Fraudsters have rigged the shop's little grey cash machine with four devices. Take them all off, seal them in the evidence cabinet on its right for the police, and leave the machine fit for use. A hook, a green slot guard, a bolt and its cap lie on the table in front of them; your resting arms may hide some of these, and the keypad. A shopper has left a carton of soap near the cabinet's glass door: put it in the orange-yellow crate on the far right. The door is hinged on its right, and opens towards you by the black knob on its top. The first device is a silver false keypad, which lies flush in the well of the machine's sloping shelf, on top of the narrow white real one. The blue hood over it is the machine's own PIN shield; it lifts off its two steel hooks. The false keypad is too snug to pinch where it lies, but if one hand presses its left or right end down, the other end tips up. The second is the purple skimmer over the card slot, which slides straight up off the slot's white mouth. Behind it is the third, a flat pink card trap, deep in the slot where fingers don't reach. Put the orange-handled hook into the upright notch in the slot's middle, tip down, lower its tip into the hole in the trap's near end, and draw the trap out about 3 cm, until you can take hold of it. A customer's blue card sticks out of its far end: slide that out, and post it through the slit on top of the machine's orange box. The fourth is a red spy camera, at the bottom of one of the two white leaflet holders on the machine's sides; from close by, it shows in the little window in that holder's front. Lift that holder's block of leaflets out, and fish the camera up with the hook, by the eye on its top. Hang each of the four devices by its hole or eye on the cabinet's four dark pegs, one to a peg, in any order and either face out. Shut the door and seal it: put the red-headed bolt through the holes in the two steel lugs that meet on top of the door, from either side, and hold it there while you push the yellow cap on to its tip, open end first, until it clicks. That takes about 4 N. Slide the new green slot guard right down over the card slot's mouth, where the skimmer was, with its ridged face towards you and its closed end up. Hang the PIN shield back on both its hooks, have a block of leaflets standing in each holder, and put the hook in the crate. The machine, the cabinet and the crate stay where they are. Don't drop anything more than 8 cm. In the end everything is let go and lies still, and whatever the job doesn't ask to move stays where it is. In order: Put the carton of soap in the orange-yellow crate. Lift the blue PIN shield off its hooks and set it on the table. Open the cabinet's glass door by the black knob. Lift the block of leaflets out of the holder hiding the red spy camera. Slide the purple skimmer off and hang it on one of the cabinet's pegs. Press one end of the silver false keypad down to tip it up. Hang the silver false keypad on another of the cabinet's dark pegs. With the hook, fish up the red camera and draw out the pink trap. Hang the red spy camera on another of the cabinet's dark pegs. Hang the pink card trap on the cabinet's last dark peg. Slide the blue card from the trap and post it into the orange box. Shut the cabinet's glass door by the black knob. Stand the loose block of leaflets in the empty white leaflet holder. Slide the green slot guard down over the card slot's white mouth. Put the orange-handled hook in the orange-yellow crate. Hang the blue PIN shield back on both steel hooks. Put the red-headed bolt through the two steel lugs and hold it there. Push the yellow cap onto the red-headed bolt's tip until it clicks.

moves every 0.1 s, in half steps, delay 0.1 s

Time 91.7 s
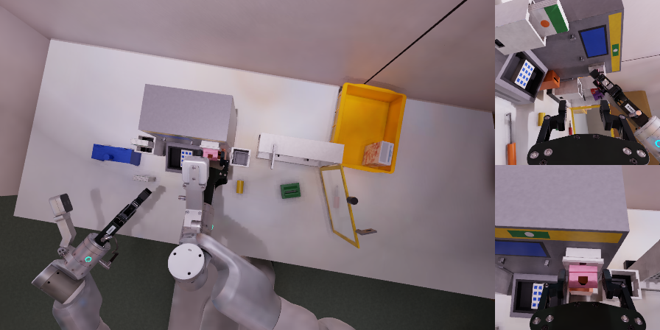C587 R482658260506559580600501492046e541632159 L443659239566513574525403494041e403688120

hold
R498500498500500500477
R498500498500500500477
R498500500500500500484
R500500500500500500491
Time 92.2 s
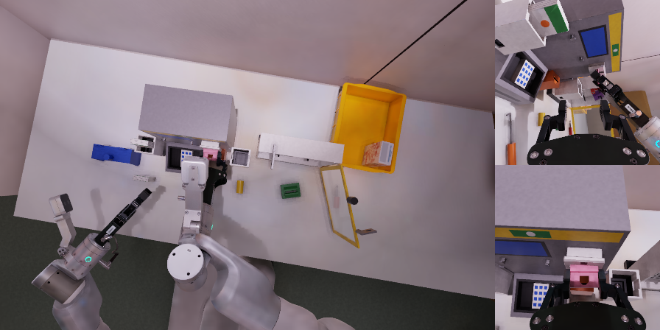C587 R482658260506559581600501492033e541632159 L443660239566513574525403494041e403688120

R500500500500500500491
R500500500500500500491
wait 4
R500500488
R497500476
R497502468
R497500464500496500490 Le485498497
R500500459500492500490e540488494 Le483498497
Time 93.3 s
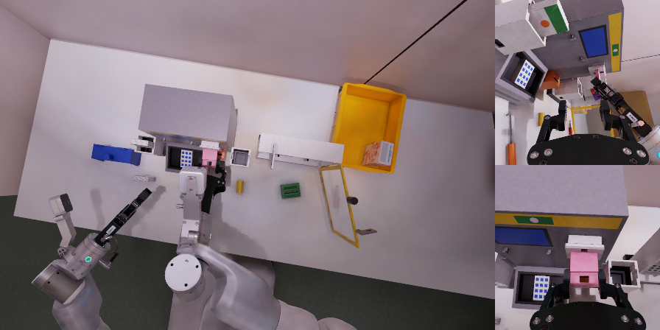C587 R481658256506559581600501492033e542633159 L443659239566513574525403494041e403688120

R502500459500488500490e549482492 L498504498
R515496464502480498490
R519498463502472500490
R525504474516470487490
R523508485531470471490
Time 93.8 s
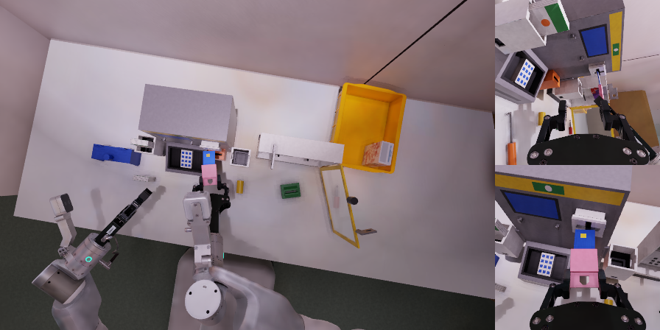C587 R483657245492556582599498511033e557632154 L443660238566513574525403494041e402688120

R516518489539468461490
R517518492546468458490
R517522494548470455490 L508500498
R517522494548470455490 L516500499e496500499
R517520494546470456490 L542500497e510502500
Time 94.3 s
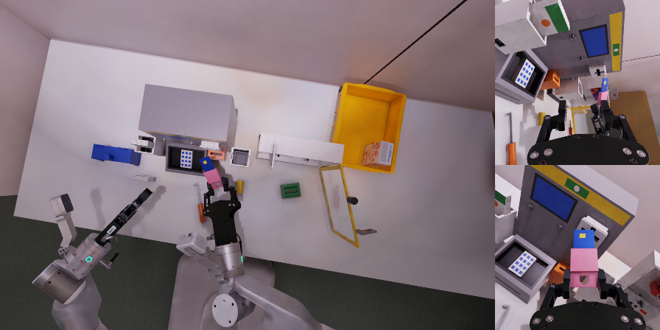C587 R486658244481522596585455528033e570631147 L444660238566513574525403494041e402688120

R522520496546472456490 L564502495
R516516499525484474490e516498489 L548498494e506502499
R516518501525484474490 L560496494
R508506500523488481490e505498495 L542500495e496500503
R519520502525486474490 L567496490
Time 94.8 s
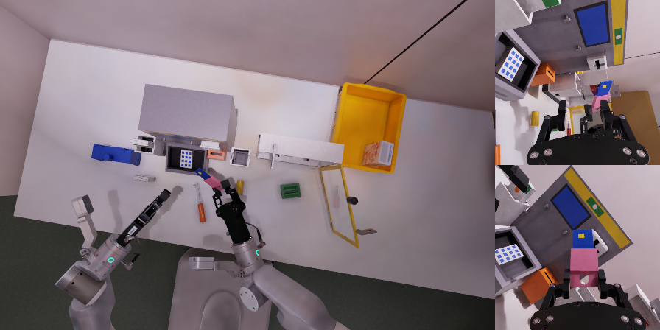C587 R488661242463498593561424522033e575629144 L456660238566513574525403495041e404688119

R512506498542474465490 L569500496
R519516502525486474490e502494500 L552496493e502498508
R519514504526488476490 L540496496
R510504500533482473490 L534500497
R515514503531484471490 L534496495
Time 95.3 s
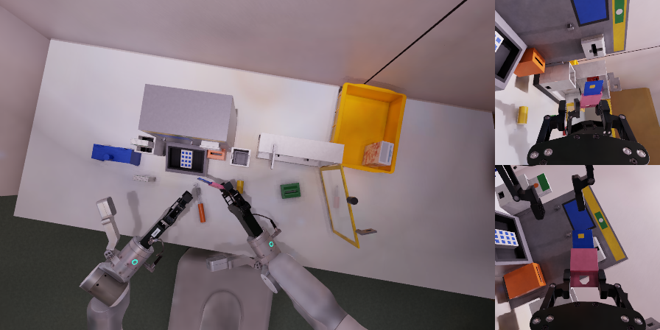C587 R490663241446483582538407506033e575628144 L469661237566513574526403495041e405688120

R509506502521488481490 L514496499
R507506505512494487490 L504496501e487498507
R502500502507498494490 Le485496507
hold
hold
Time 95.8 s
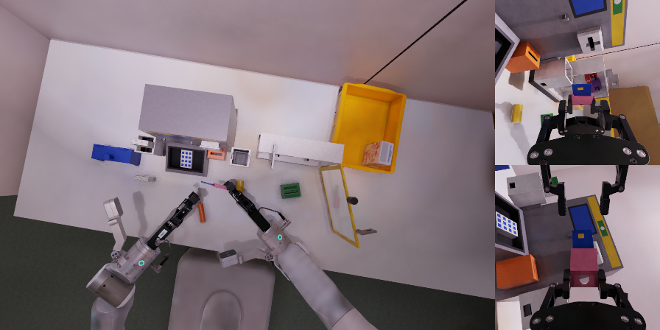C587 R491664242437479575526403494033e574627145 L472660236566513574525403494041e405688121

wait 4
L502502510498504498500
L506504519497508495500
L508502529497506496500
L510502531
L510500520500502498500
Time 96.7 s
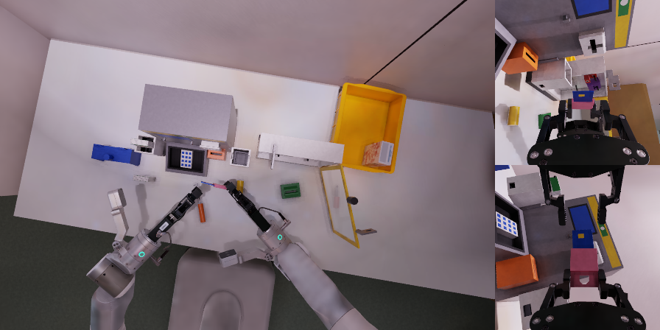C587 R491664242437479575525403494033e574627145 L474661240570513571523403495041e406687125

L513502514
L513504512
L513502512e495494515
L511500512e493494514
L506502507
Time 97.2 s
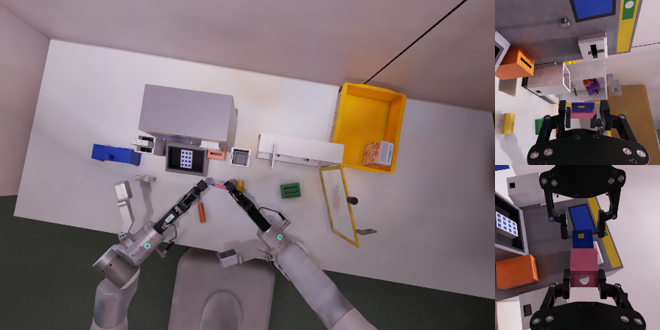C587 R491664242437479575525403494033e574627145 L477661244570512570522402495041e407686129

L508502507
L508504511
L508500509
L503500504
hold
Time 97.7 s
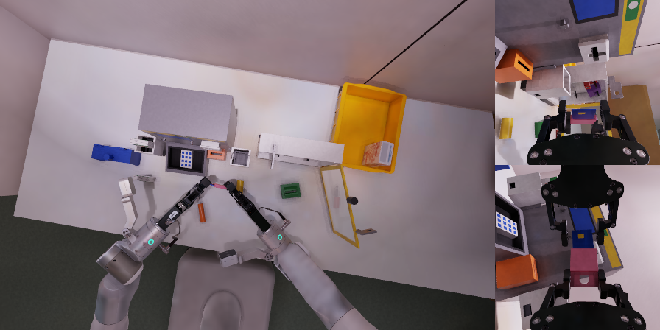C587 R491664242437479575525403494033e574627145 L479661246570512570522403495041e407686131

hold
hold
L500502500500500500476
L500500500500500500476
L500502500498500500484
L500502500498500500491
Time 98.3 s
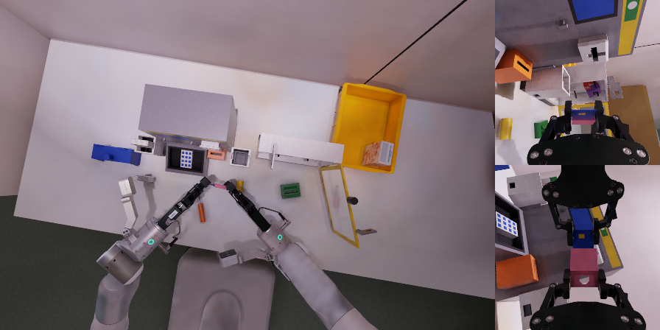C587 R491664242437479575525403494033e574627145 L479661246570512570522403495027e407686131

L500500500500500500491
L500498500500500500491
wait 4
L488496502
L477494507
L464492512
R505502503 L454490516
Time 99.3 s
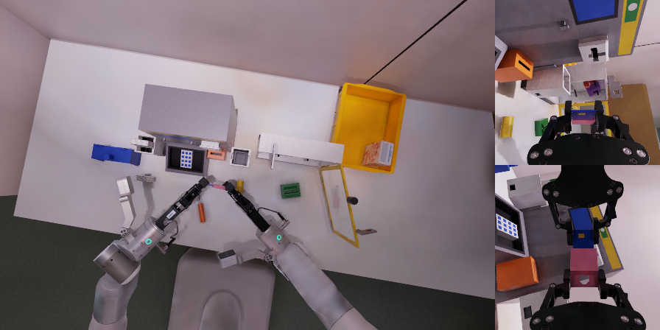C587 R491664241437479575526404494033e574627145 L477661246571512569522402495027e406685132

L448492517502498508490
L444492518503498514490
R512502498 L470502523508496537490
R525502495 L501516524513494561490
R558504492499500484490 L526512519516496568490
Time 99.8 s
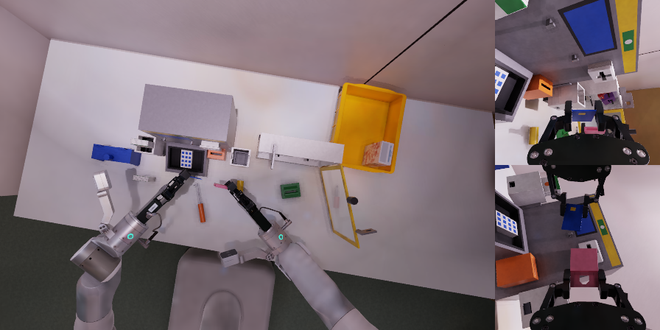C587 R493664242437479575526403494033e575626144 L467662251565525572541409494027e400682137

R580504492496502470490 L528510519519496570490
R582502499496508450490 L530510518518496568490
R563504499496508433490 L528514519516496568490
R557498500498506429490e539438451 L531514520514498567490
R558496502496506429490e533452452 L531512520513498563490
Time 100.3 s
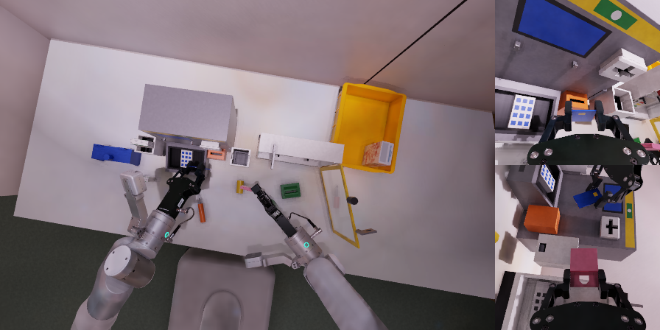C587 R509669240438511577482402499033e584613136 L472667256536547580588454487027e402674150

R558494504496508431490 L534516528511498545490
R552492504498506429490 L540524535508500527490
R553498501498506429490e501458485 L528522529502500512490
R549498502496504429490e497472495 L518514519
R549500502494506432490 L508506511
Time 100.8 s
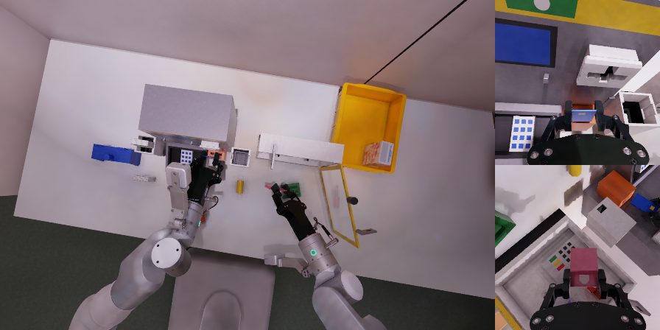C587 R526672240464550579425435507033e587600129 L479672263521550584597482486027e410668159

R547498500496504429490 L503502504
R543502501496504429490e471476526
R544504503496504431490e472492532
R529510521497502454490
R520512539496500472490
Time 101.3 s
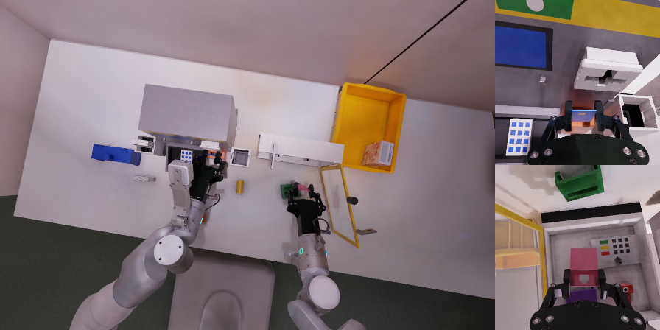C587 R540673241505564577401491514033e581594134 L480672264521550584597482487027e411668159

R514512536499502486490
R506510527e497530515
R500506512e507528505
R500506502
hold
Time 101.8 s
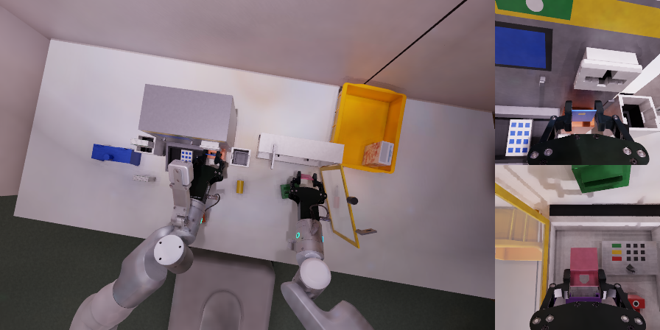C587 R542675247512563577401500515033e577597140 L480672264521550584597482486027e411667160

hold
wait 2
L501502506498500500490
L500506512494500501490
L504506509
L503504504
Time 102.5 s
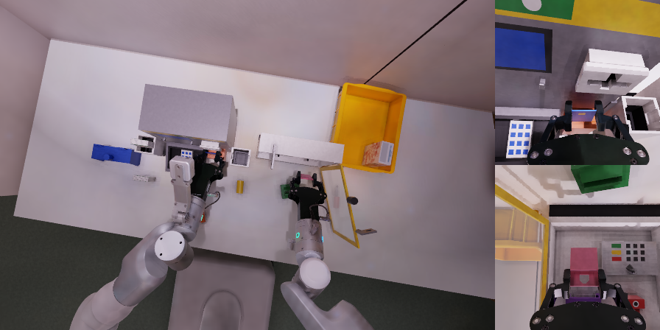C587 R542675247512563577401500515033e577597140 L480674265520552583598483487027e411667160

L500508500
L498510500
L496508501501500504490
L498506498502500508490
L504506497500500512490
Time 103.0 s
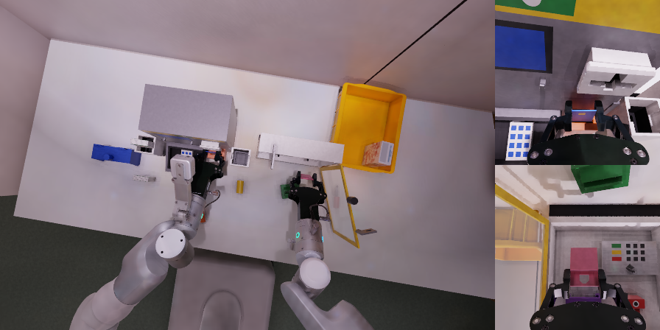C587 R542675247512563577401500515033e577597140 L480675265520552583598484487027e412666161

L506504499501500516490
L506504501502500518490
L506504501502500518490
L506504499502500512490
L504504499
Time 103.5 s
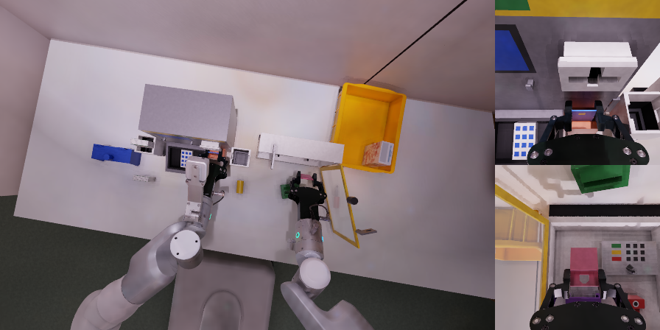C587 R542675247512563577401500515033e577597140 L481676265513553584599498486027e414665162

L502504500
hold
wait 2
R503502514 L502510498
R504504528498500500490 L502520498
R502506538496498503490 L500524498
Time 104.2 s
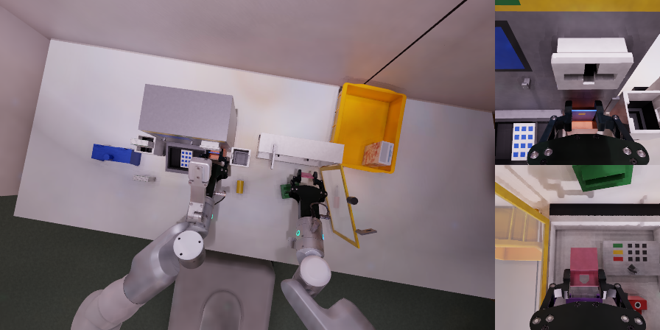C587 R543675248512563576401500515033e577598140 L481677265512553584599499486027e414665162

R502506540 L498522500
R503504526e494518511 L498514500
R499504516e497518507 L498508500
R503506516
R504506518
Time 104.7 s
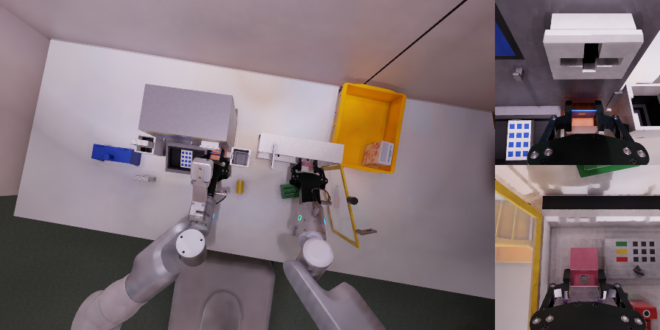C587 R543676256511565576401500514033e574601144 L481681265512553584599499486027e414666161

R499504516
R499504515
R501504514
R501504514 Le493492508
R500502508 Le493492508
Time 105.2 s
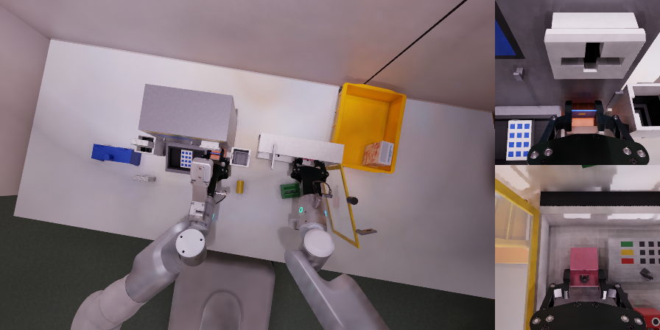C587 R544677260511565576401500515033e572602146 L481681265512553584599499486027e414666161

R497506507 L498496500
R500508508
R499506506
hold
hold
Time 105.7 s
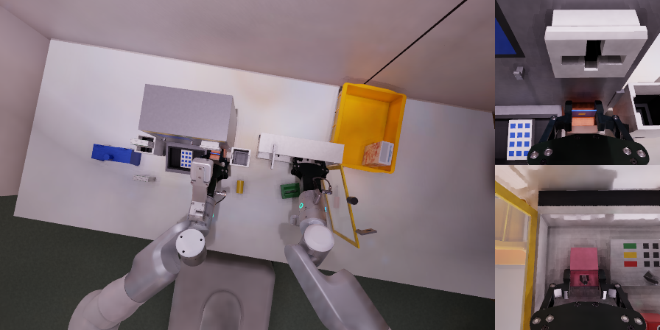C587 R544678262511565576401500515033e570603147 L481681265512553584599500486027e413665162

hold
hold
hold
hold
R500502500500500500514 L500500500500500502514
R500502500500500500507 L500500500500500502511
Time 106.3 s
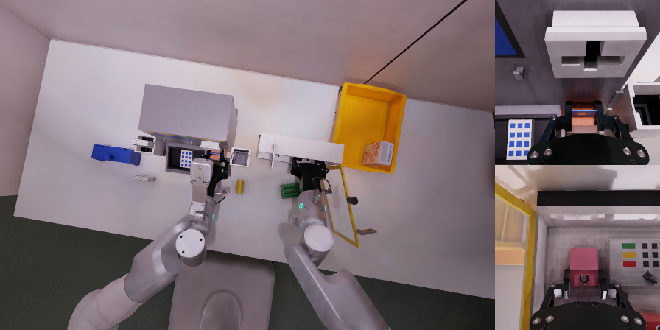C587 R544679262511565576401499514034e570603147 L481681265512553584599500486028e413665162

L500500500500500500508
hold
hold
hold
hold
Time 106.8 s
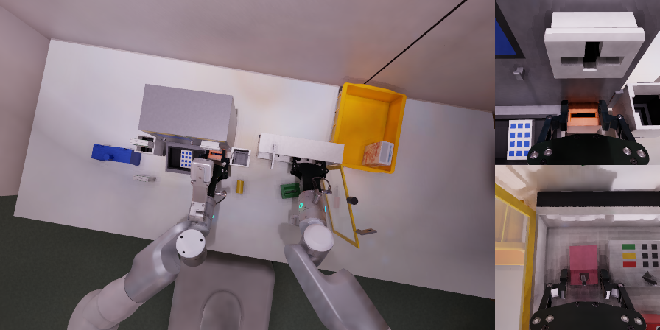C587 R544679262510565576401499514041e570603147 L481681265512553584599500486037e413665162

hold
L499496494
L500490488
L495470468
L491454449
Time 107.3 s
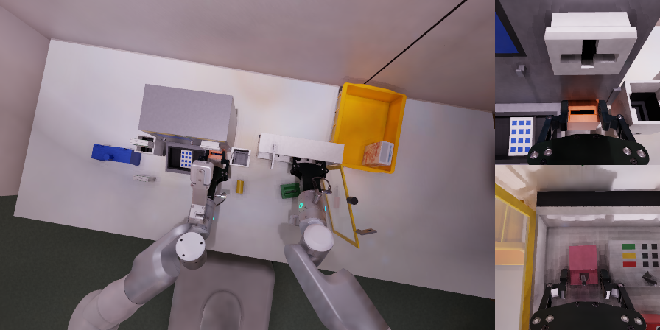C587 R544679262510565576401499514041e570603147 L481679263511553584599500486037e412666161

L464458446
L438474448
L431490461
L441498471e466528464
L458500482e484522471
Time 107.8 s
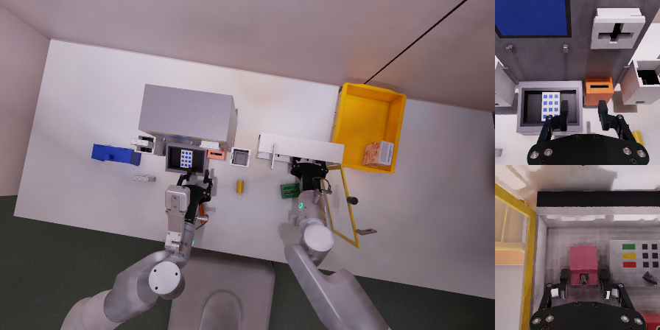C587 R544679262511565576401499514041e570603147 L471672251512553584599500486037e404670156

L475502487
L489500494
L495500497
hold
hold
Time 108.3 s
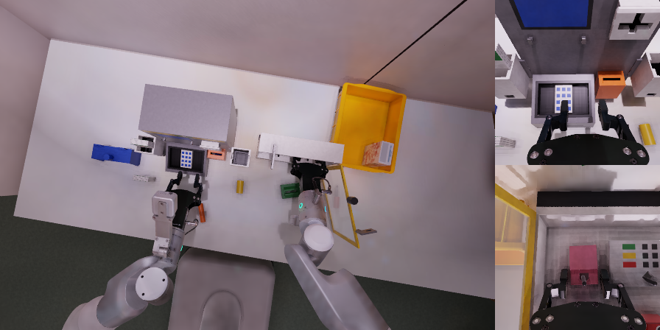C587 R544679262511565576401499514041e570603147 L465672249512553584599500486037e401673152

hold
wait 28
R498490488 L487506499502500500525
R497482478 L475510497504500499525
R497460458 L445522491506500501516
R496444442 L425532485510500500500
